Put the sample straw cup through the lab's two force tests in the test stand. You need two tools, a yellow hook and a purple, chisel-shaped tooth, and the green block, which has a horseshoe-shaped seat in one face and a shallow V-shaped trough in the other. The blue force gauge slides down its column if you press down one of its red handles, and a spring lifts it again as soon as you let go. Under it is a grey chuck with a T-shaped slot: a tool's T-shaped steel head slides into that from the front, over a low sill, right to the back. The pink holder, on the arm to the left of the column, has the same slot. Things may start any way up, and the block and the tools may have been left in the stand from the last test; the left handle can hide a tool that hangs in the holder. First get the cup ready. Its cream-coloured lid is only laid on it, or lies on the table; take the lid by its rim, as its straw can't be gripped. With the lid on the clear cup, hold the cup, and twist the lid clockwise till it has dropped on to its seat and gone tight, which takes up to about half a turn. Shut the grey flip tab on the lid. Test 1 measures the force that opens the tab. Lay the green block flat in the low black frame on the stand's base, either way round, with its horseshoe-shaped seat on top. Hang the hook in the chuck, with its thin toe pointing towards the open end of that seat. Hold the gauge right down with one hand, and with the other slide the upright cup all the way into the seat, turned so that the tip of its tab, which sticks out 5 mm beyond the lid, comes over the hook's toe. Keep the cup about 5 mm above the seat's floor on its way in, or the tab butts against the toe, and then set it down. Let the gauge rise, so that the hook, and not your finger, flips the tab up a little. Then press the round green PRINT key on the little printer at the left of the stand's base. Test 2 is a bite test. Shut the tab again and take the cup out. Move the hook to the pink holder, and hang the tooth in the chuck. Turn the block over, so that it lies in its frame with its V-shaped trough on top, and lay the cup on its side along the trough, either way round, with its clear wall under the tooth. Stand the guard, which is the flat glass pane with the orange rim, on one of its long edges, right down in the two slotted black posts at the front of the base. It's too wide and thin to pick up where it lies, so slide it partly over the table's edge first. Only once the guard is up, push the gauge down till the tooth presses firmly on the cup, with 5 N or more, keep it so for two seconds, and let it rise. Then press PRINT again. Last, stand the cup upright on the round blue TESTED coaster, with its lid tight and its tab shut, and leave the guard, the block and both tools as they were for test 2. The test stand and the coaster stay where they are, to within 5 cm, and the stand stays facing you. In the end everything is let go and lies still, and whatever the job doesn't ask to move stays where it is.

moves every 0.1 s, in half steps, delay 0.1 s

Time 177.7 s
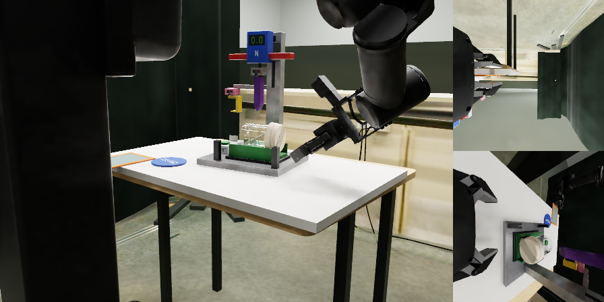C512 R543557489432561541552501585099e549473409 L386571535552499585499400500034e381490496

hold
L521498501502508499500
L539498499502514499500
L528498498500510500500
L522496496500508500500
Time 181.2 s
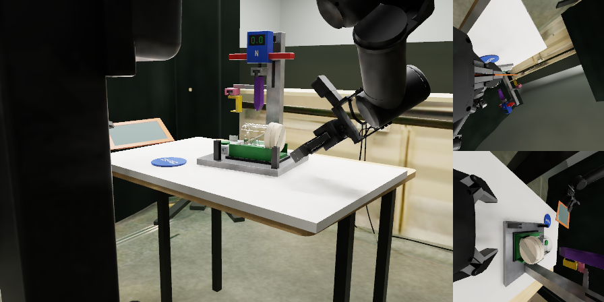C512 R543557489432561541552501585099e549473409 L418543533588493546514409460004e357467489

L554458492527524509497
L559460490528524509497
L561466489528522507497
L563468488526520503497
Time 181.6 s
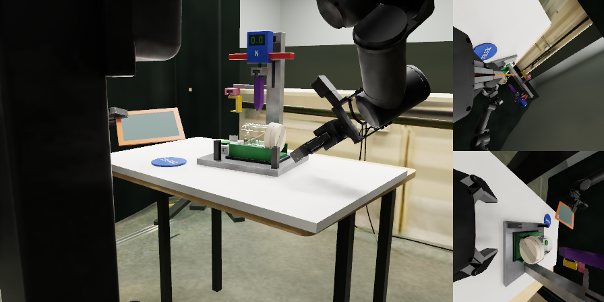C512 R543557489432561541552501585099e549473409 L431534531596493526511422438004e354464493

L543480493516514501497
L546480494518514500497
L558480488522518500497
L552480493519514498497
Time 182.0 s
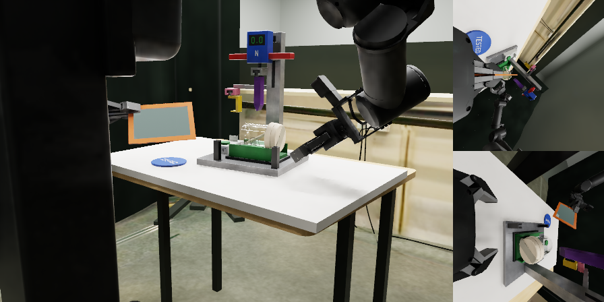C512 R543557489432561541552501585099e549473409 L442530527599492512503432426004e354465495

L552484493519512498497
L562484486521516499497
L556482491519514498497
L556482491519514498497
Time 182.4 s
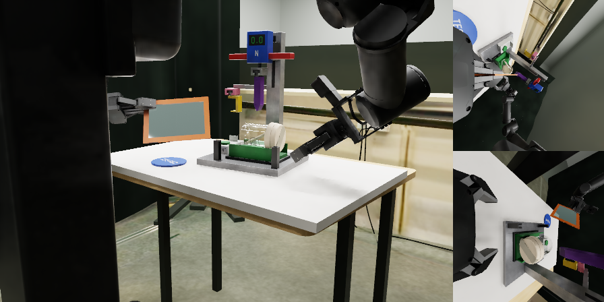C512 R543557489432561541552501585099e549473409 L451527525600490501495442419004e356469498

L565482487521518499497e518524509
L557482490519514498497
L556482496521512497497
L563482488523516498497
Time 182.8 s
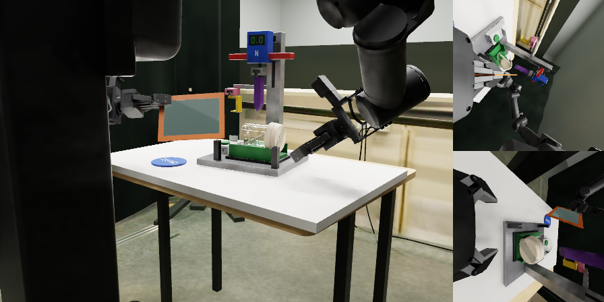C512 R543557489432561541552501585099e549473409 L464524521599491486484456412004e359473500

L557482493518514496497
L557482490518514496497
L565482487523518498497
L557478490519514498497
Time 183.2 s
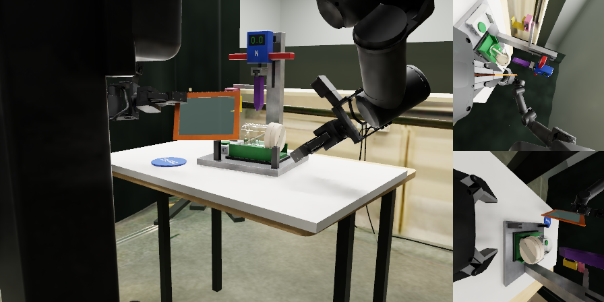C512 R543557489432561541552501585099e549473409 L476522517596493472471470409004e363478505

L557480493520514495497
L563484488522518496497
L557484495518514496497
L551488500515512495497
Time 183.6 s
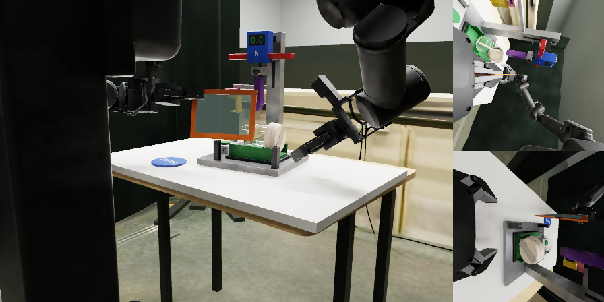C512 R543557489432561541552501585099e549473409 L487519515592496461461483410004e368483510

L547498500514512493497
L541500503513510494497
L526500503507506497497
L520502506505506497497
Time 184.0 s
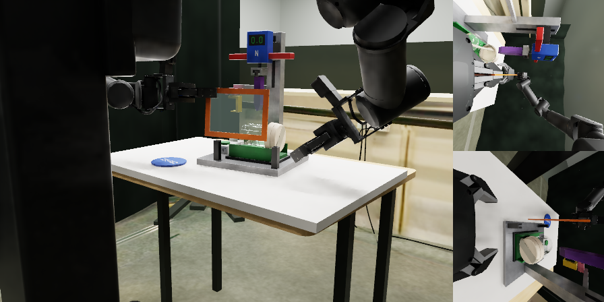C512 R543557489432561541552501585099e549473409 L494519514589497454454492412004e374487513

L518506505505506497497
L519504507506504495497
L518504505505504496497
L518504505505504496497
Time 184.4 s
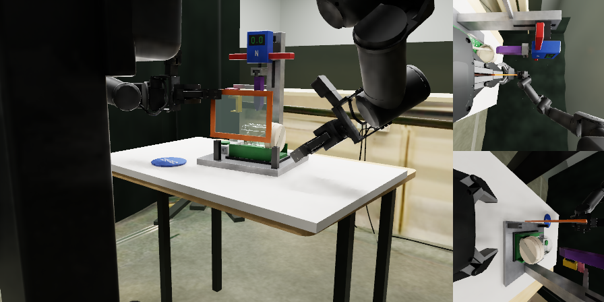C512 R543557489432561541552501585099e549473409 L497520514586498449449497414004e378490515

L518504505505504496497
L519502507505504497497
L512500506
L506498504
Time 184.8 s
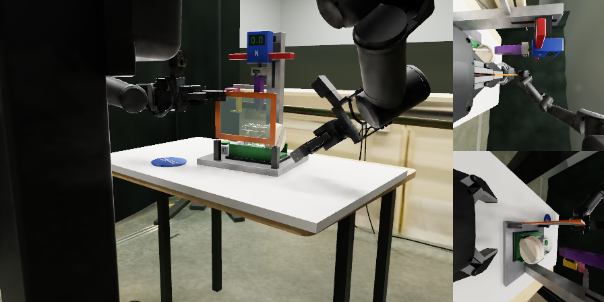C512 R543557489432561541552501585099e549473409 L499521515584498446446501416004e381491517

hold
hold
L504500503
L504500503
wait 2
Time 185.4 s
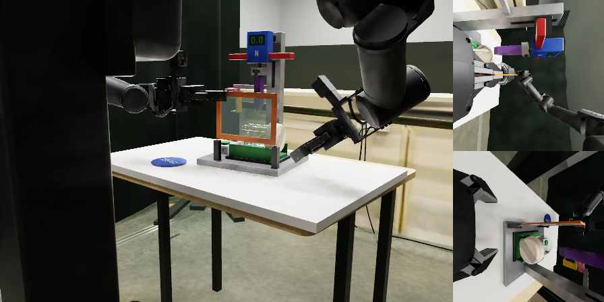C512 R543557489432561541552501585099e549473409 L500521515585498447447500415004e382491517

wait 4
L500500504
L501502506
L501504506498500501497
L500504504
hold
hold
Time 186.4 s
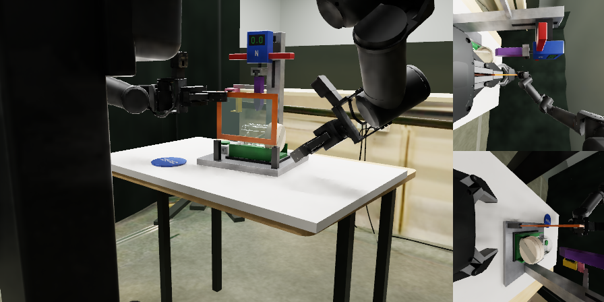C512 R543557489432561541552501585099e549473409 L500522516585498447447500415004e382492517

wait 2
L501502502
L501506502
L500508500
L500510500
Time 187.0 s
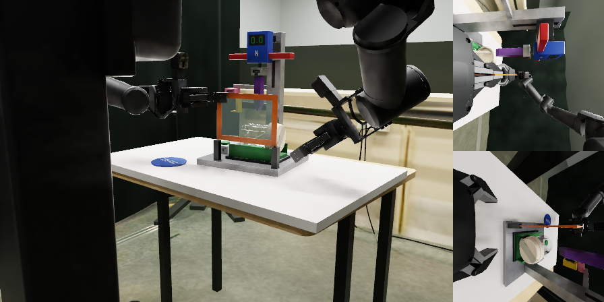C512 R543557489432561541552501585099e549473409 L500522516585498447447499415004e383492517

L499510498
L499508498
L500506500
L501506502
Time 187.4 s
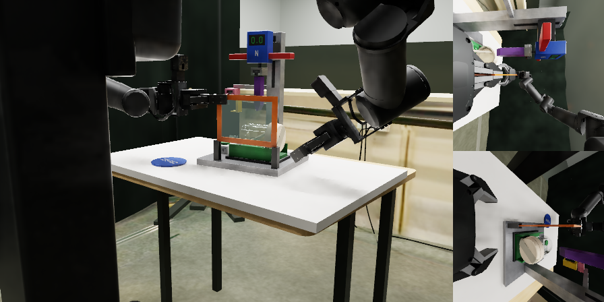C512 R543557489432561541552501585099e549473409 L500523516584497447446500416004e384492517

L499506503
L499506503
L499506503
L499506503
L499506503
L499504503
L499504503
L499504503
L499504503
L499504503
L499504503
L499504503
L499502503
hold
L497502504501498502497
L497502504
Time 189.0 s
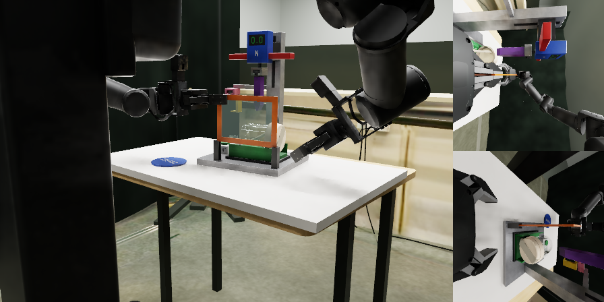C512 R543557489432561541552501585099e549473409 L500523516585497447447499415004e384492517

L497502504
hold
L498500501499498498497
L498502501
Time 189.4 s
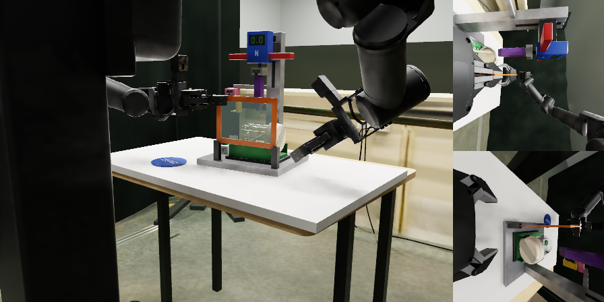C512 R543557489432561541552501585099e549473409 L500524516585498447447499415004e383492517

hold
L501502502
L501504502
hold
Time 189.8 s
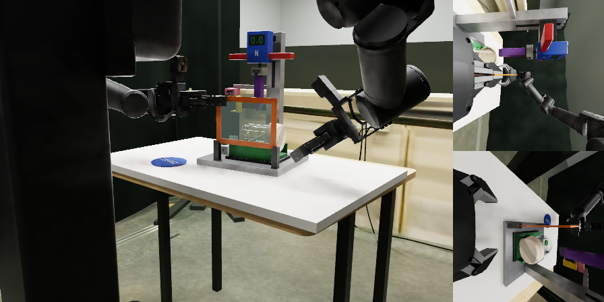C512 R543557489432561541552501585099e549473409 L500525516585497448447499415004e384492516

hold
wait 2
L503504501
L502508499
L502510499
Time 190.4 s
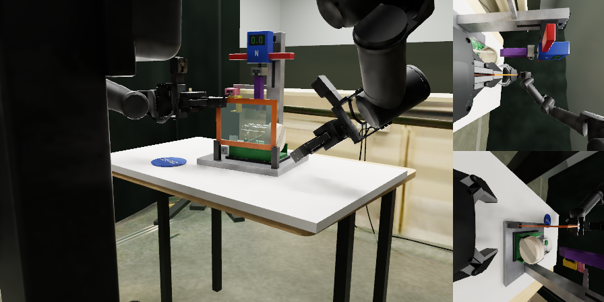C512 R543557489432561541552501585099e549473409 L500526516585497448448499415004e384493516

L502510499
L502516499
L502520499500502500497
L504524500
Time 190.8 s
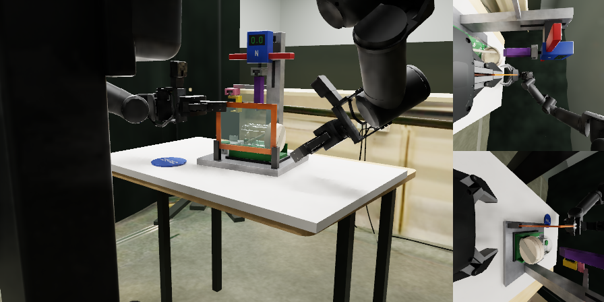C512 R543557489432561541552501585099e549473409 L499529516585498447447499415004e386494516

L504522498
L502512499
L502508499
L504510498
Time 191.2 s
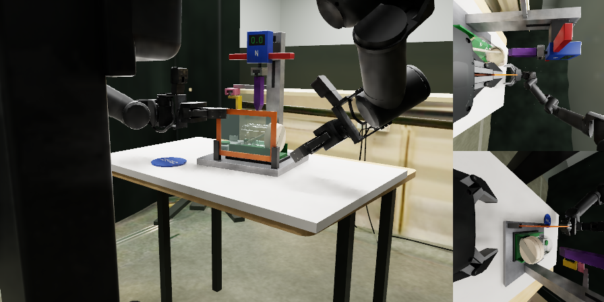C512 R543557489432561541552501585099e549473409 L500533517585498447447499415004e389495516

L504512498
L502506499
L502504499
L504504498
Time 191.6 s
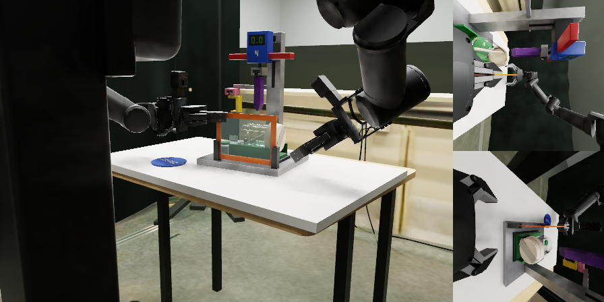C512 R543557489432561541552501585099e549473409 L500536517585498447447499415004e391495516

L504506498
L504506498
L504504498
L504502500
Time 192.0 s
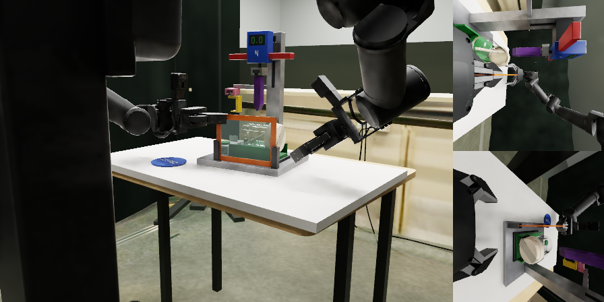C512 R543557489432561541552501585099e549473409 L500537516585497447447500415004e392496516

L503502501
hold
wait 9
L502500499501500502523
L503498501501500502523
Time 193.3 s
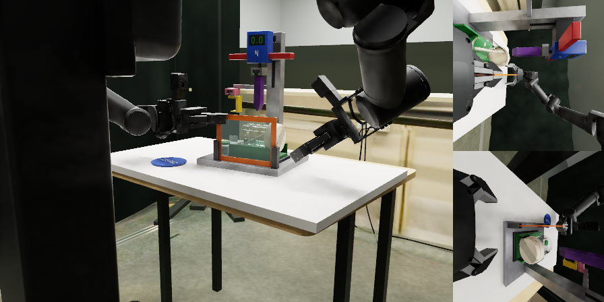C512 R543557489432561541552501585099e549473409 L500537517585498447447499415007e392496516

L500498496500500500517
L499498494500502500505
L485486501
L469472508
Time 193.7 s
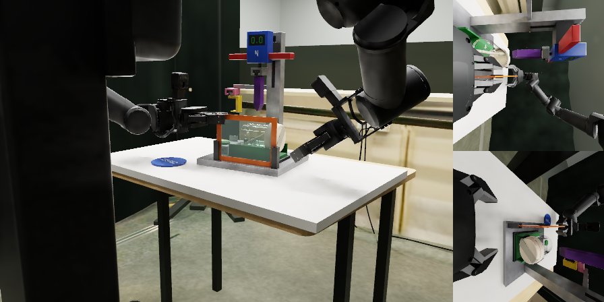C512 R543557489432561541552501585099e549473409 L500536518585498448448500415025e391495517

L460452514
L458438513
L465418519502500504474
L470410521504500509474
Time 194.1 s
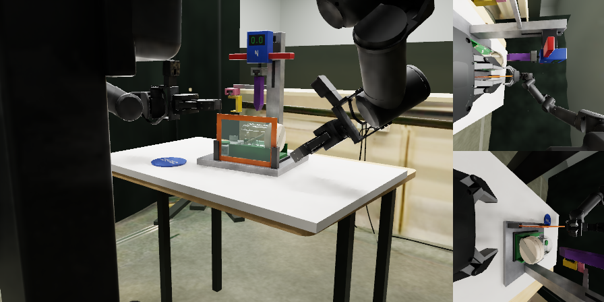C512 R543557489432561541552501585099e549473409 L493526523585499448448499415020e380490520

L487408528511498519485
L500416533517496527500
L511410532519498526500
L516410530517500527500
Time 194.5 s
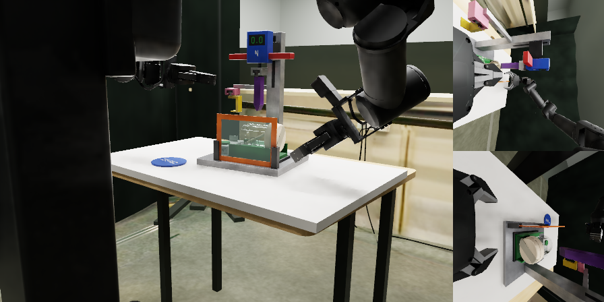C512 R543557489432561541552501585099e549473409 L492507533586521453452498412000e367477532

L528406522516502524500
L537400518516504519500
L545404507512506512500
L550408503511506508500
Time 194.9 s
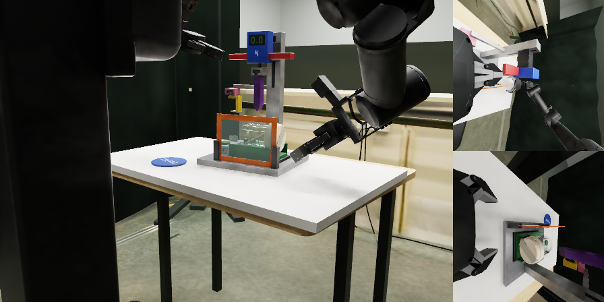C512 R543557489432561541552501585099e549473409 L497492537581537455453498412000e369472545

L541440494506506504500
L531466490504504500500
L525496482
L526504476
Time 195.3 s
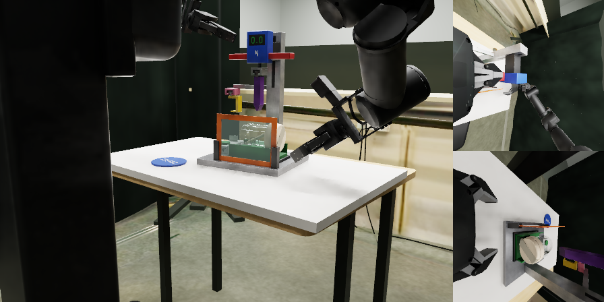C512 R543557489432561541552501585099e549473409 L506481537579542456451500413000e381474554

L522518476
L519524480
L512532483
L506536488
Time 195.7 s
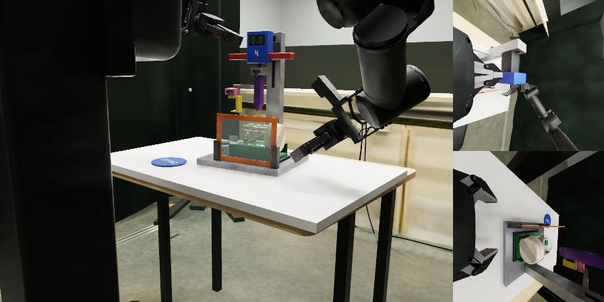C512 R543557489432561541552501585099e549473409 L510485535579542456451500413000e384477554

L498540492
L496540491
L496528491
L495530489
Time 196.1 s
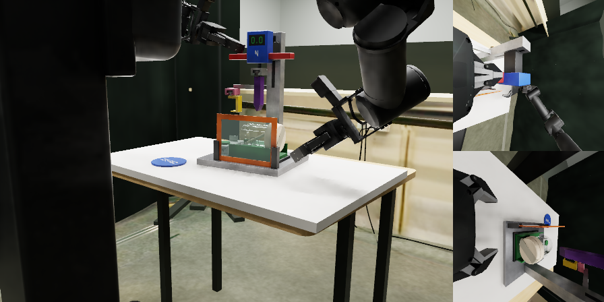C512 R543557489432561541552501585099e549473409 L511490535580541456451501413000e383478552

L493536490
L493540490498502505500
L493532490498502505500
L491530491496502506500
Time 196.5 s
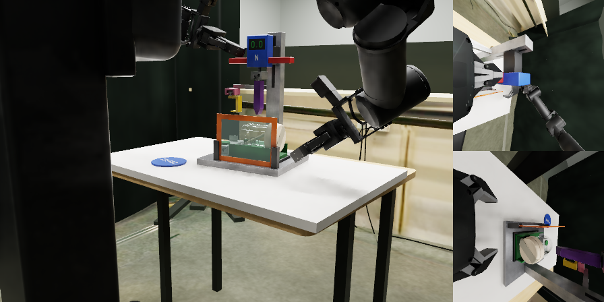C512 R543557489432561541552501585099e549473409 L511493535580540456451502413000e383478551

L492532493496502506500
L494536492498502505500
L494536492498502505500
L491534491498500505500
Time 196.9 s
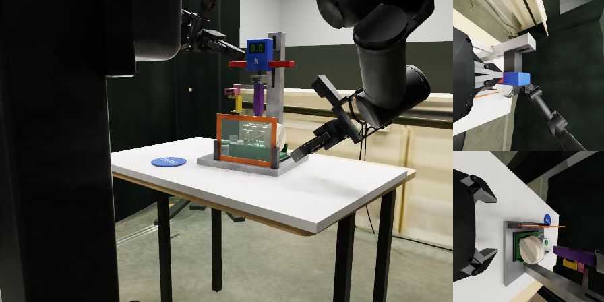C512 R543557489432561541552501585099e549473409 L511496535580540455450502413000e383478551

L491528491498500505500
L491524491499502507500
L492522493499502507500
L492520493496502506500
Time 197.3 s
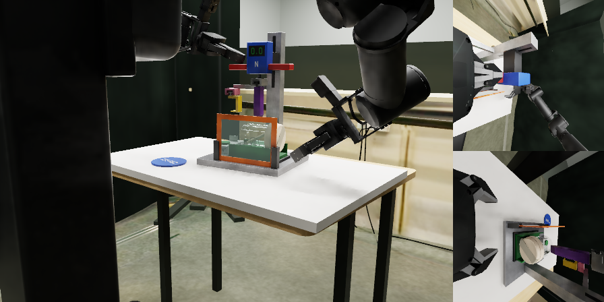C512 R543557489432561541552501585099e549473409 L511497535580540455451502413000e382479550

L492518493498502505500
L494518492498500505500
L494518492
L494518492
L494516492
L492516493
L492516493
L494516492
L494516492
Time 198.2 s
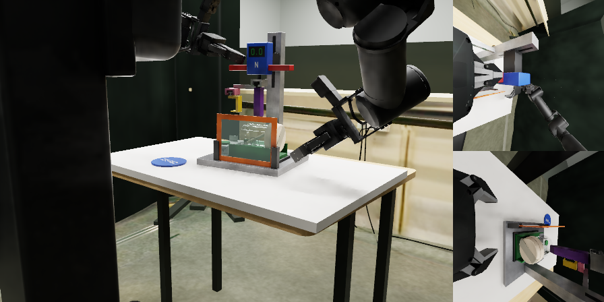C512 R543557489432561541552501585099e549473409 L511497535580540455451501413000e382479550

L494516492
L494516492
L494522492
L494528492
L492532493
L492534493498502505500
L492536493499502507500
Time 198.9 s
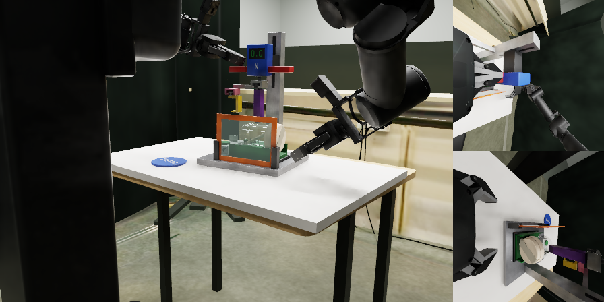C512 R543557489432561541552501585099e549473409 L511499535580540455450502413000e382479550

L492538493499500507500
L492530493498500505500
L491528491497500508500
L490528494497500508500
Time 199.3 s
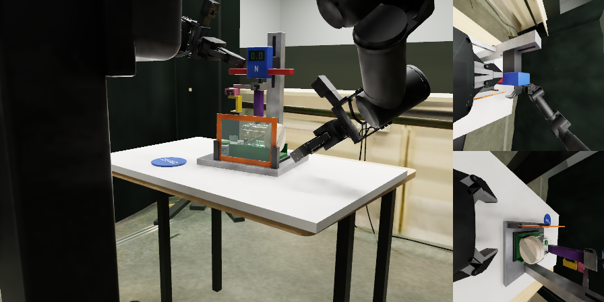C512 R543557489432561541552501585099e549473409 L511500535580539455450502413000e382479549

L490528494497500508500
L490528494497500508500
L490528494497500508500
L490528494497500508500
L490528494497500508500
L490528494497500508500
L489528492497500508500
L489528492497500508500
L490528494497502508500
L490528494497502508500
L490528494497500508500
L490528494500500509500
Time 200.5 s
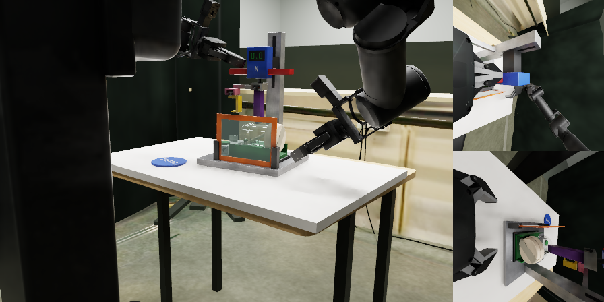C512 R543557489432561541552501585099e549473409 L511500535580539455450502413000e382479549

L489528492500500509500
L489528492497500508500
L490528494497500508500
L490528494497500508500
